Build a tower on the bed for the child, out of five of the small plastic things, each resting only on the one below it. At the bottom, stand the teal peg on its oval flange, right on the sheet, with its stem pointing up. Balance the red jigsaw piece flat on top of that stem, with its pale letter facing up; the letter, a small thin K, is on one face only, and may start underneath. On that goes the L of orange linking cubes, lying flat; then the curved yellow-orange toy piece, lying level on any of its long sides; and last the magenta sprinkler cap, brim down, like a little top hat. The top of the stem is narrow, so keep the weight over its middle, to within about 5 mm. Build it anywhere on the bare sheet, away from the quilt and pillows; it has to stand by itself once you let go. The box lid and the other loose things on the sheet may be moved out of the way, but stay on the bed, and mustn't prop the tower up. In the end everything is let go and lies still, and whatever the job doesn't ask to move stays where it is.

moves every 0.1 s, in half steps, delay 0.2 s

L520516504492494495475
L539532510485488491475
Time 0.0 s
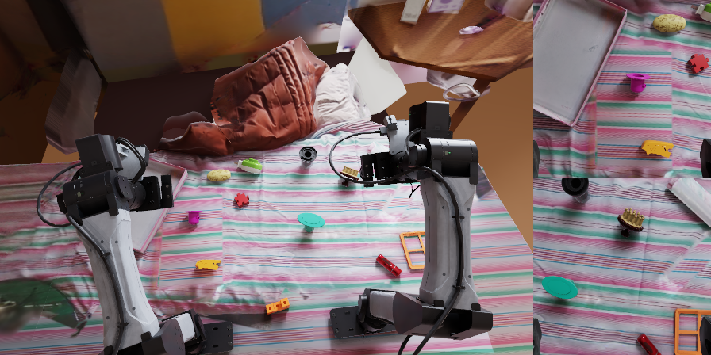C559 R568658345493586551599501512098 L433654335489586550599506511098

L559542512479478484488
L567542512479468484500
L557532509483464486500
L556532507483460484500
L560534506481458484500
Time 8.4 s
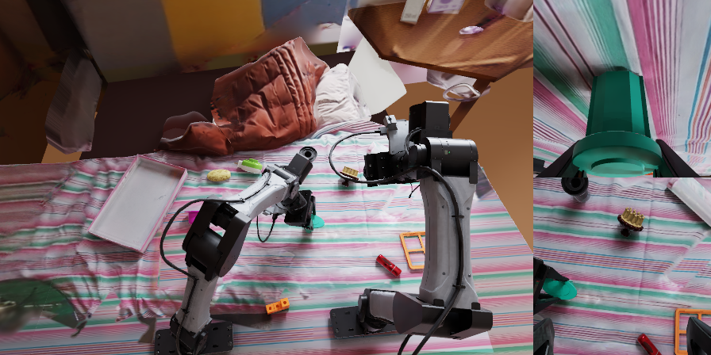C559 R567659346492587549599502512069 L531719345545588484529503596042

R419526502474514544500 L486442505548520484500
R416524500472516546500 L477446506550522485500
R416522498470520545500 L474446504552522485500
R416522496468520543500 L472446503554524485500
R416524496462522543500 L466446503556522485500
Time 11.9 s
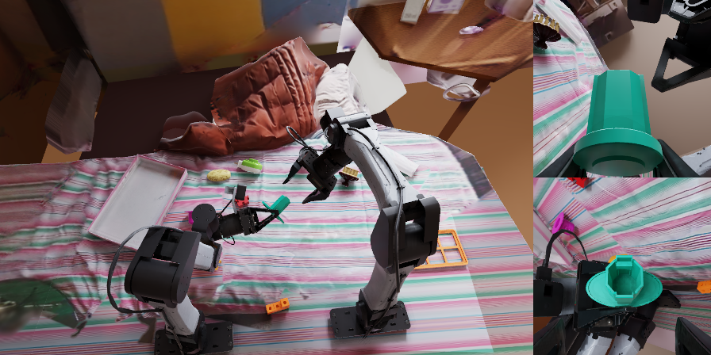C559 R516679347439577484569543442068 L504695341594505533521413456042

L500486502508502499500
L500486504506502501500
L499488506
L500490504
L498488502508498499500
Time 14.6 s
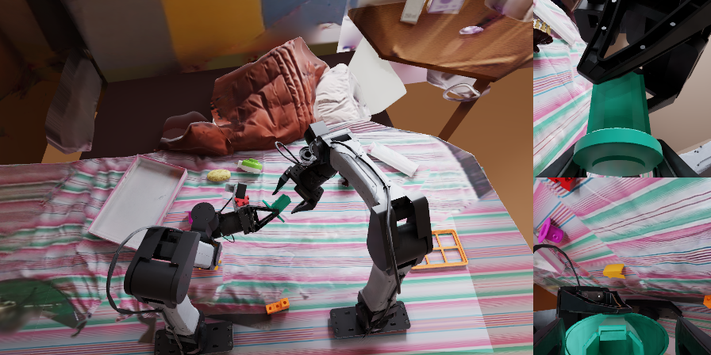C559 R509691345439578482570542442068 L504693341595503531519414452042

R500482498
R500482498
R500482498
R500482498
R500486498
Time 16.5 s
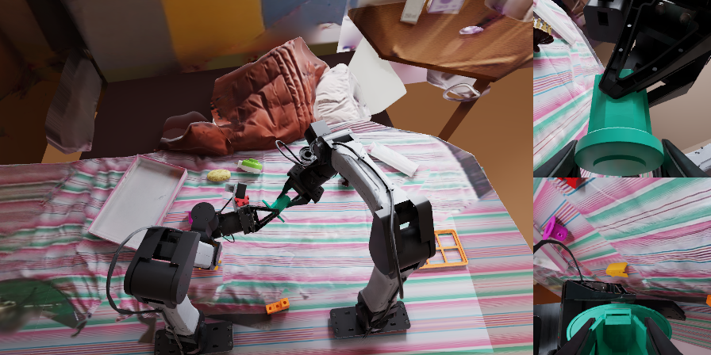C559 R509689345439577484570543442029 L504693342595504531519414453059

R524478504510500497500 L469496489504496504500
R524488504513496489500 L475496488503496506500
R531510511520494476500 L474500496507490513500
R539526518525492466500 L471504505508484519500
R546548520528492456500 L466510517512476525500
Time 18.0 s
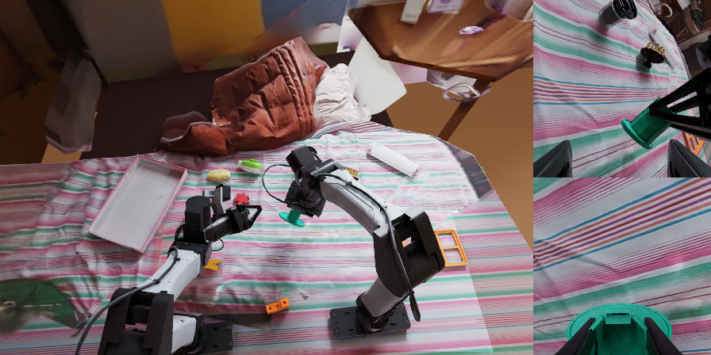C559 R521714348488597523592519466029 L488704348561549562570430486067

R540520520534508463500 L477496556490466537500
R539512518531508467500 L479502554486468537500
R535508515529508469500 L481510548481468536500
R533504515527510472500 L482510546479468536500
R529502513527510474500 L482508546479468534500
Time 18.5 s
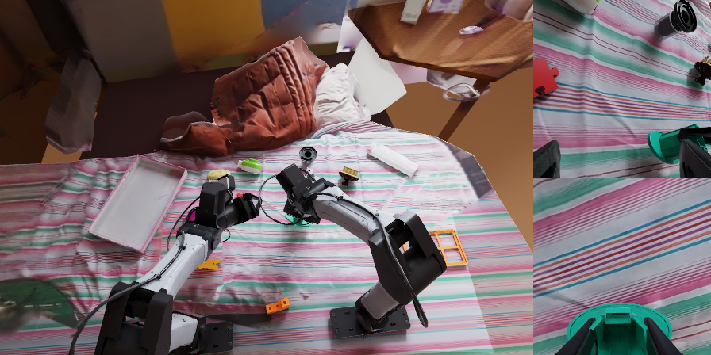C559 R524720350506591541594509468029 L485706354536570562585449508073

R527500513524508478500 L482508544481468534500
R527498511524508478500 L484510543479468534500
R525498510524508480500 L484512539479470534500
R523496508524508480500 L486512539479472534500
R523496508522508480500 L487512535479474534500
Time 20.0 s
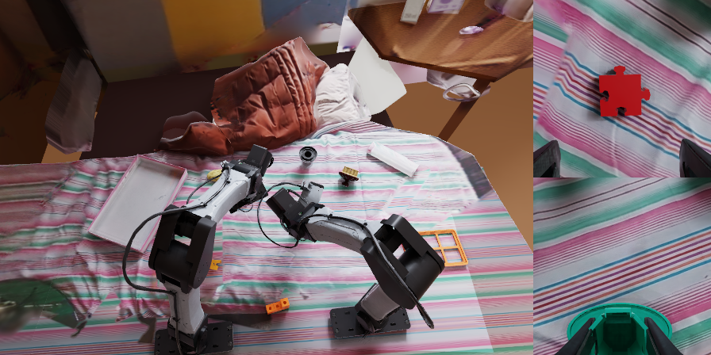C559 R527723352521576562594502466029 L481716363479594528588505547073

R516512501503504488500 L493516509499496506500
R516510503503504488500 L492518503497496506500
R516510503503504488500 L492516503495498506500
R516510503503504490500 L492516503497498506500
R516512501501504490500 L492516503497496506500
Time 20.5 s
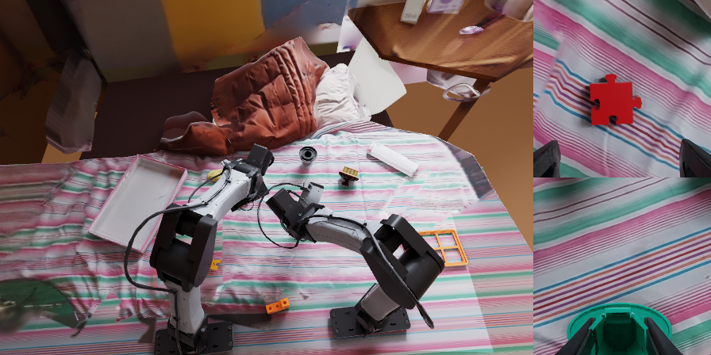C559 R527723352521575562594502466029 L482716365480593530588504547073

R514510501501504490500 L494510503497498506500
R508504501501504494500 L496504504
R504500500 L497498506
L499494506
L502494504
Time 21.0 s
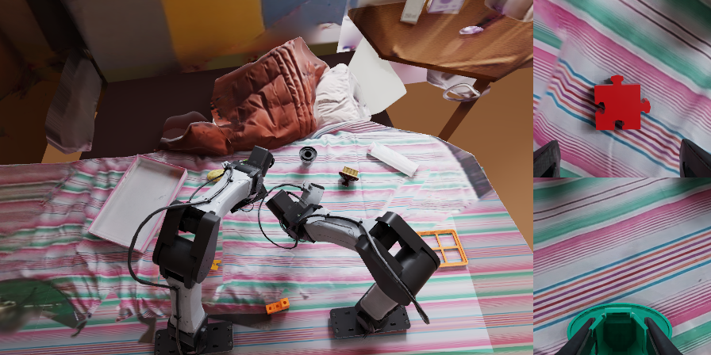C559 R529725353525574563593499464029 L480718365477593528587507548073

L502496502
hold
hold
hold
hold
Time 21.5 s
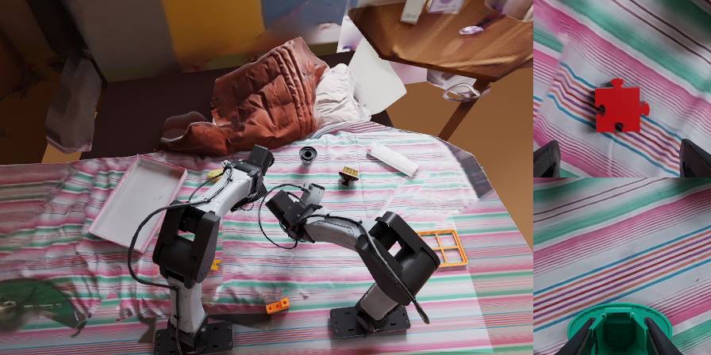C559 R529725352526574562593498463029 L480718366477593529587507548073

R498498504
R498498504500498500514 L498520502
R498498504 L496540504498500500500
R498498504500498500494 L491556507
R498498504500498500486 L486568501492500501500
R498498502500498500528 L486560495492500501500
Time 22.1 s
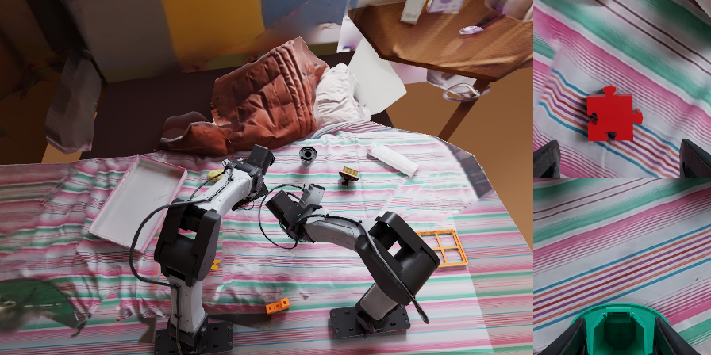C559 R529725352526574562593498463036 L481720368477592531587505549073

R498498502500498500533 L489548493494502499500
R494480499506500505515 L493534491
R492462497509500509500 L495530489494504499500
R487444493515498515500 L495528486492506501500
R485432491518498520500 L498524484492506501500
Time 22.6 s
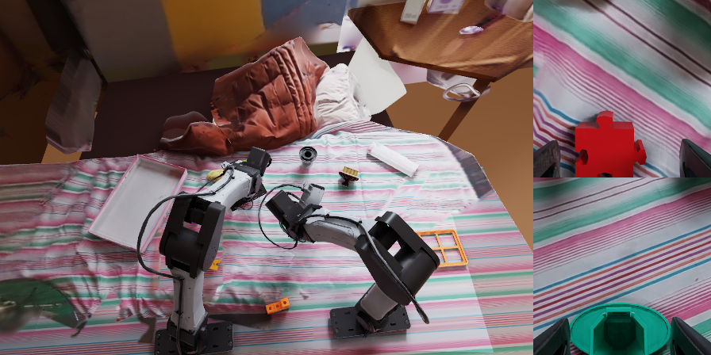C559 R529725352526574562593498464062 L479726371477592531586505551073

R491444489516492524500 L498518484494506499500
R499464486510486525500 L499516486496504500500
R504480482508476527500 L499516486496504500500
R502486482506468527500 L498516484494504499500
R500484482505462529500 L499514486494504499500
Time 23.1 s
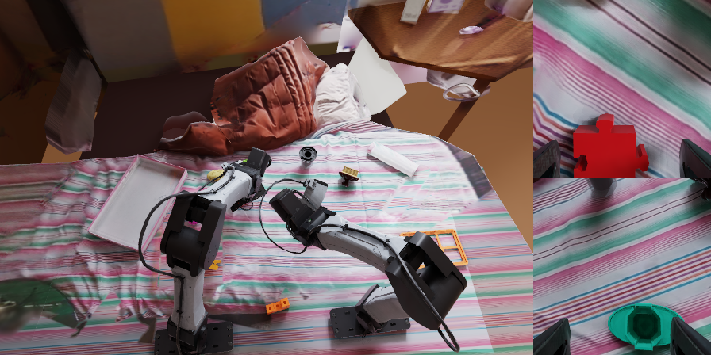C559 R525712352509568573594519471062 L479728371477592530586505551073

R496482482505458529500 L501508490
R490482481505456531500 L501504494498502500465
R486482479505454531500 L500502498500502500465
R482482478505452531519 L500500500500500500483
R478480478507450533519
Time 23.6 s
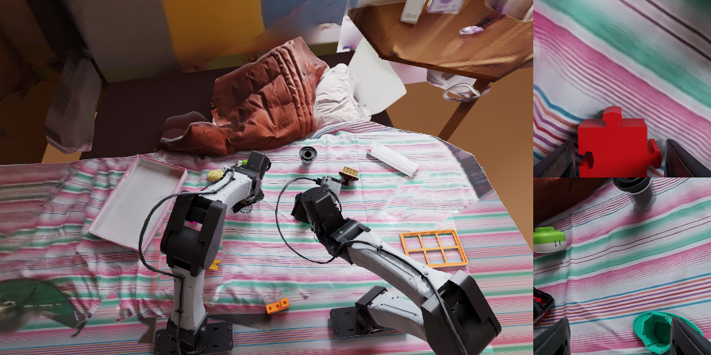C559 R527705352480559578591541492062 L479730369477593528587507549043

R474480477509448533509
R470480473509448535500
R469480471509448535500 L503478506504500496506
R469476471509448535500 L505458513511500495500
R469476471509448537500 L507452513509500489500
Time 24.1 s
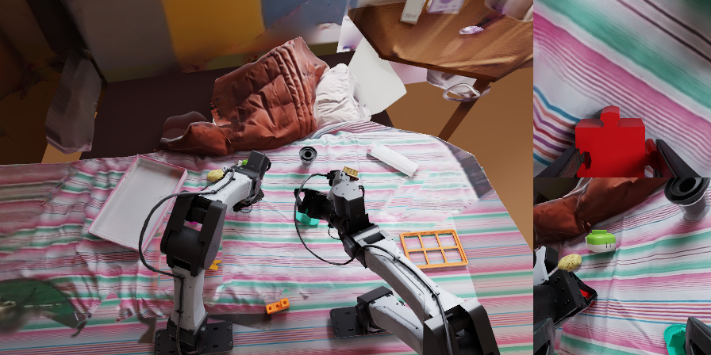C559 R526697354451544575579559516081 L479730369477593528587507549043

R467480471507446537500 L509448511506500482500
R465488467503446536500 L511452507500500474500
R465488467503446536500 L518456506495500467500
R465490467503450536500 L526454504492500459500
R467496465497452536500 L536446505492500453500
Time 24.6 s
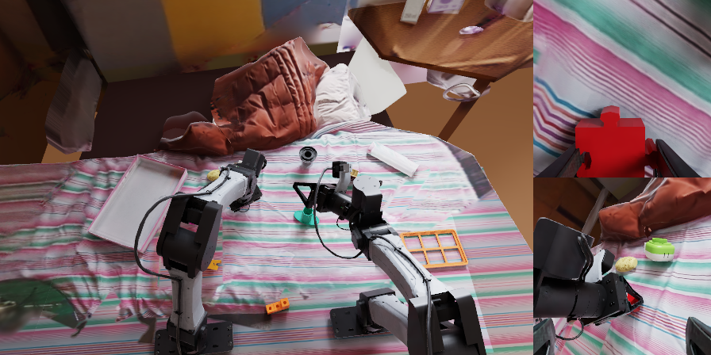C559 R522688356426520564557570544081 L478728367485596523587502550043

R469504465491456531500 L544436506493500449500
R471510467487458529500 L548426504493500445500
R473514469488464525500 L552416505495500443500
R475520472484466523500 L552408503495500441500
R481522472480472518500 L554402501495500441500
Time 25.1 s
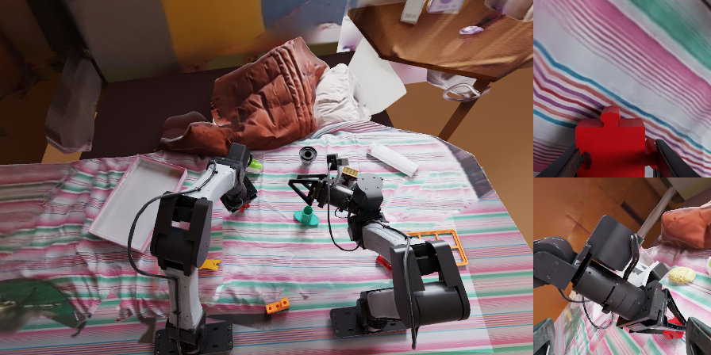C559 R516683356411497545529571564081 L480725364510599508583487554043

R484522476479476514500 L554398499498498440500
R490516477481482508500 L556394499498498440500
R492512479484488504500 L557390497496498439500
R494506481490490501500 L556386499495496441500
R496504482494492501500 L556384499495496441500
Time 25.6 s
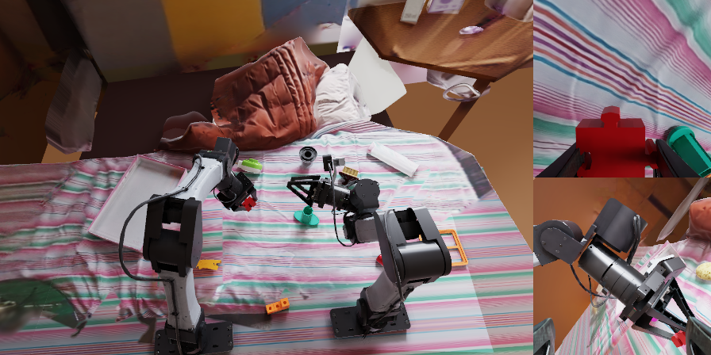C559 R515685355407491536517576562081 L487715360542591497573468560043

R496504484496492502500 L554380499496494439500
R496504484496494502500 L552376499496494439500
R495508487494494499500 L550370501496492439500
R497508490494496499500 L548372502495492441500
R499508492 L538390506498494454500
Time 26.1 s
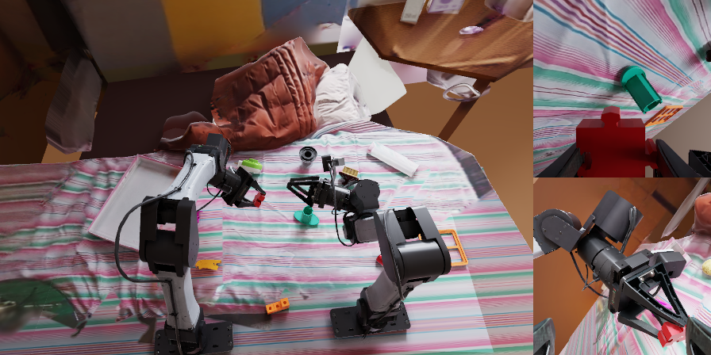C559 R514685353406490534514577562081 L494703357569572491558453567043

R501506494 L530398505500496460500
R500504496 L526406506501496464500
L524410506501496466500
L520416506501496470500
L516422505502496474500
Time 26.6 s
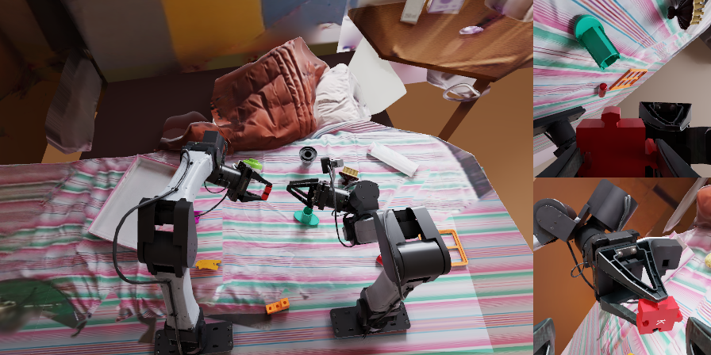C559 R514686352406491533514578561081 L499694357583555489545446571043

L514426505504496478500
L512428505504496478500
L512428505504498478500
L510430505504498478500
L510432505506498480500
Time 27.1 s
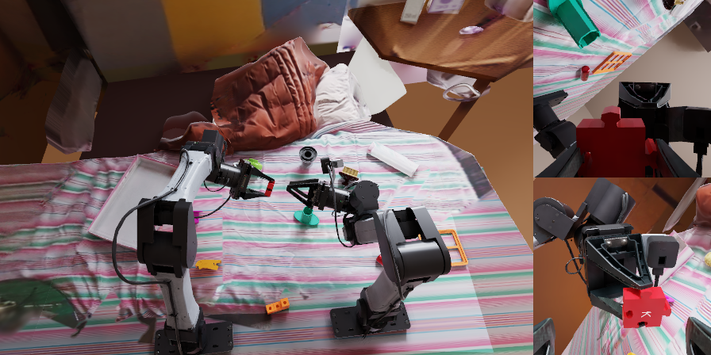C559 R514686352406491533514579560081 L500689357588546489538445574043

L508440505505498484500
L506444505507498489500
L506448505509498491500
L504450504509498491500
L504450502509500493500
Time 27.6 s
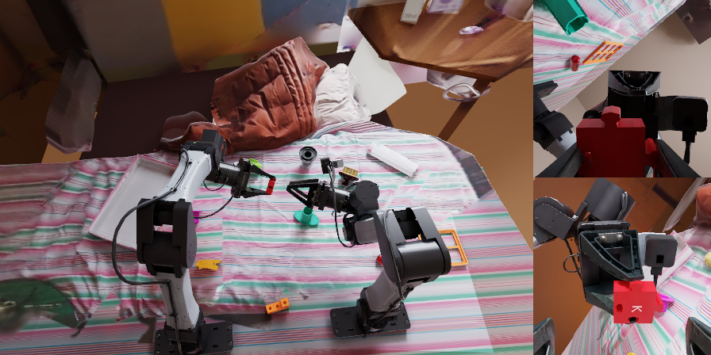C559 R514686352406491533514579560081 L501687358590542489535444575043

L504452502509500493500
L504458502509500493500
L502472500505500494500
L502486502
hold
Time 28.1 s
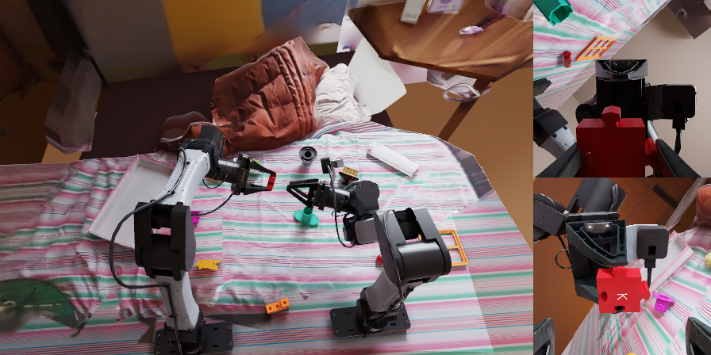C559 R514685352406491533514578560081 L502681358592539491533440573043

hold
L500506500
L500506500
L500506500
L500506500
L500506500
L500506500
L500506500
L500504500
L500504500
L500504500
L500504502
L500504500
L500504502
L500504502
R481494508502498500500 L500504500
R466490515504498502500 L500504502
R470486519508498503500 L500504502
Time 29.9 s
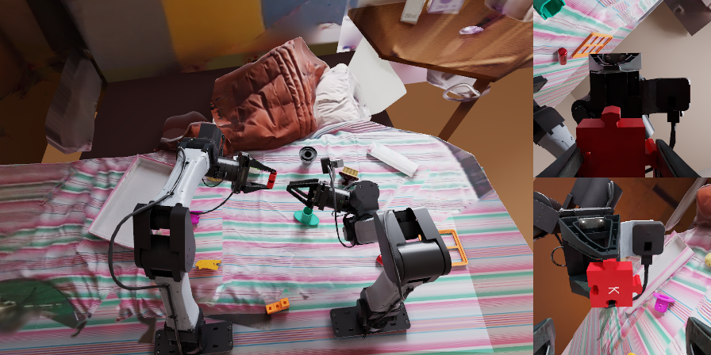C559 R513686352406492532513579560081 L502680358592538491532440573043

R473486530508504503500 L500504502
R475488532506506503500
R473490530506506503500
R477494530504506502500
R485496529504506500500
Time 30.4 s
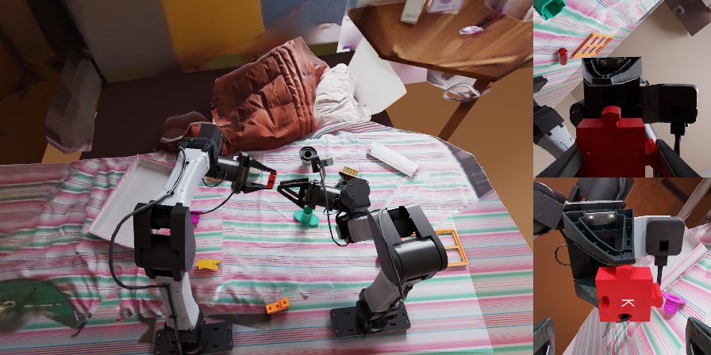C559 R507684352405490528510578562081 L502681358592538491532440573043

R485496527502506500500
R486496525504506500500
R484494523504506500500
R486496523504506500500
R486498521504506500500
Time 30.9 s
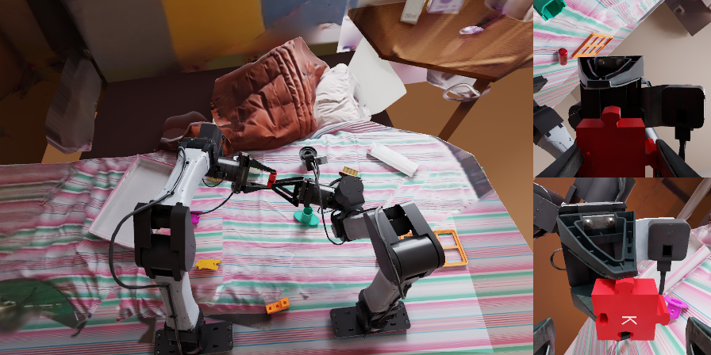C559 R504684352404491528510579561081 L502681358592538491532440573043

R490496521506506501500
R494498522504506500500
R498498524504506500500
R498498522504506500500
R498498522504506500500
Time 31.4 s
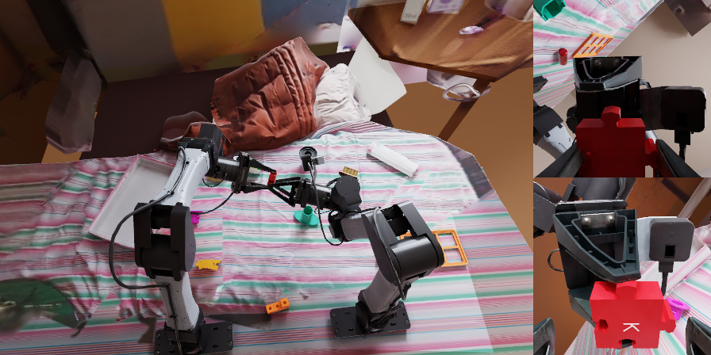C559 R502684352405491529510579561081 L502680358592538491532440573043

R498498522504506500500
R499498516
R499498510
R497500506500500500460
R498500502500500500460
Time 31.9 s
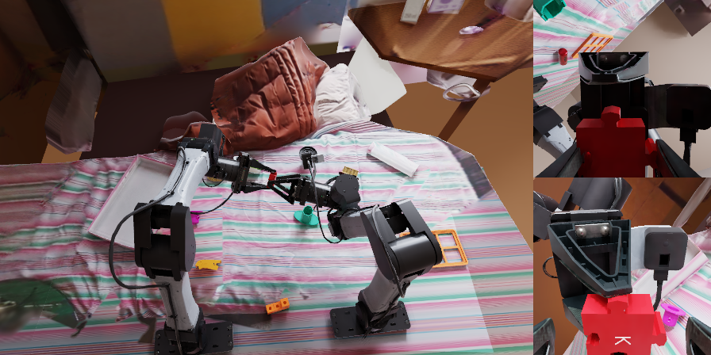C559 R502684355405490531512578562081 L502680358592538491532440573043

R500500500500500500478
R498496496502498500494
R498498496502498500495
R498498496502498500495
R498498496502498500505
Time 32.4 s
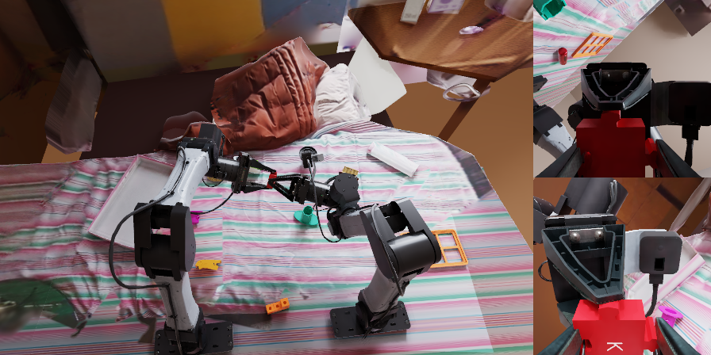C559 R502684356406490532513578561043 L502680358592538491532440573043

R498498496
R498498496
R500498496
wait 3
L500500500500500502518
L500500500500500502518
R515502491 L494496501502500500510
R531502487 L488490503
R537504487492506497500 L476490500506500501500
R539506490484512495500 L468492497512502505500
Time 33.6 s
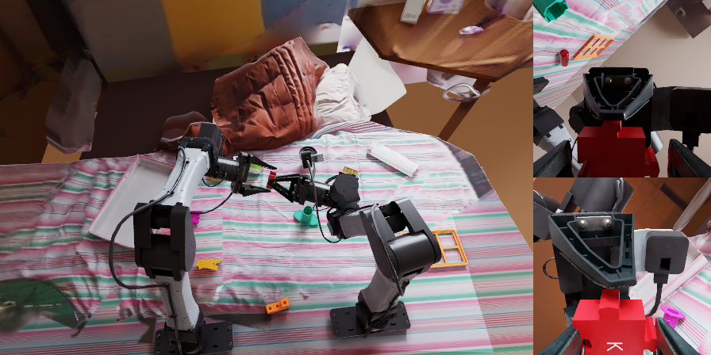C559 R502684354405489529511576564043 L501680358591539491533442575059

R537506495481518490500 L461510490518508518500
R538506502483522486500 L455526488525512528500
R542510506484526482500 L450548477531518537500
R543518510484530478500 L447562467532520543500
R543520510486530475500 L446566455530524545538
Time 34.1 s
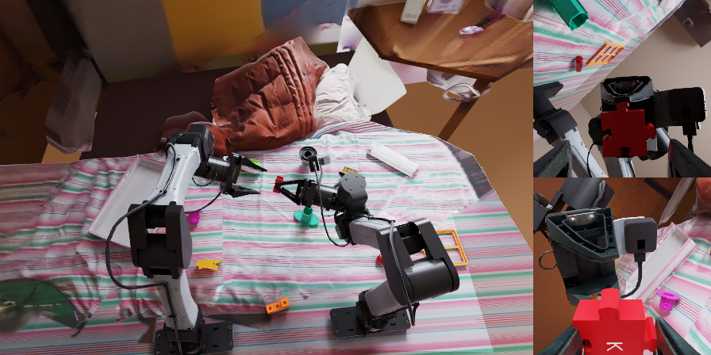C559 R507684352407502536521584550043 L493682356586550491541442570059

R545518512490528473500 L445566443526526547538
R535502517500522480500 L458538454523520534517
R534494521504522478500 L456534452521522534500
R536502519496522474500 L453540445521524536500
R532500519498518478500 L462532454517520528500
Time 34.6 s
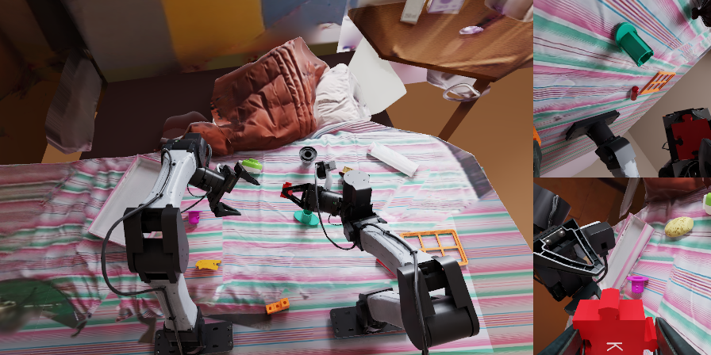C559 R513689350413522544539585535043 L484694350569571489563448558096

R532498521500518474500 L456534452517524530500
R535506517495516467500 L451540447517528534500
R531502515499514472500 L460530454514524527500
R530498519501512468500 L454532452513526531500
R533508515495512463500 L449536447513530533500
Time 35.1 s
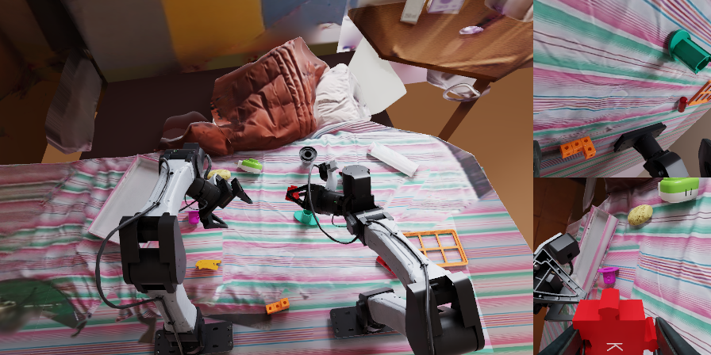C559 R517693349422542546556579523043 L477702342553584486579458545096

R529504517499510470500 L458528454510524527500
R527510517499508468500 L454528452509528529500
R527522511490506461500 L449534443509534533500
R529530509484504454500 L440538432508540539500
R531528513487502451500 L434538432508544541500
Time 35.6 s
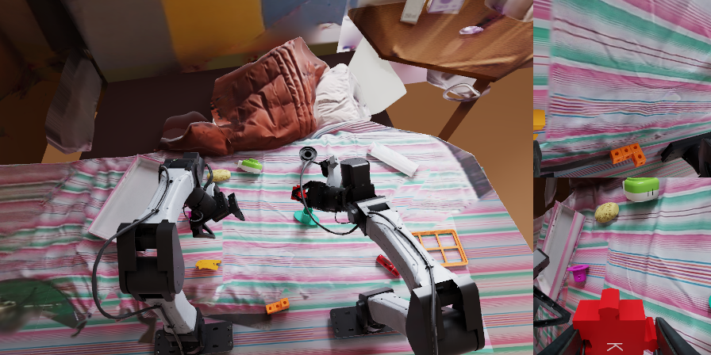C559 R521695349434561544572568515043 L469708335535592483591471531096

R533528515489500449500 L434536434504544541500
R533530513489496449500 L434534436502546540500
R533532511489494449500 L443528444501542536500
R531532511487492449500 L452522453501538530500
R529532509487490451500 L469512469502528520500
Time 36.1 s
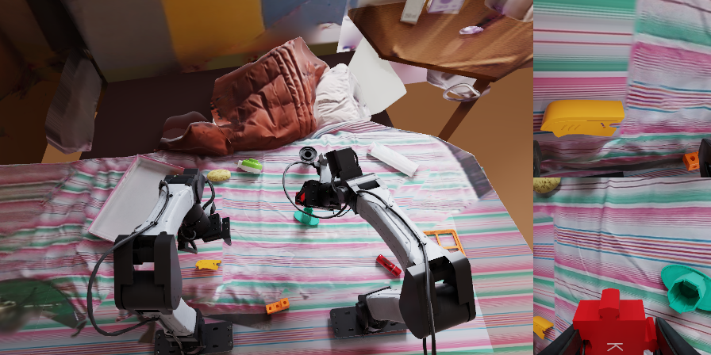C559 R525701349454583532589545511043 L458715324509597478599493509096

R529532509485488450500 L482504478501518512500
R529532507485486450500 L492500483501512508500
R527530509484486452500 L495500486502510504500
R523520508491490465500 L497500486502508504500
R523518508491490467500 L500500484500508502500
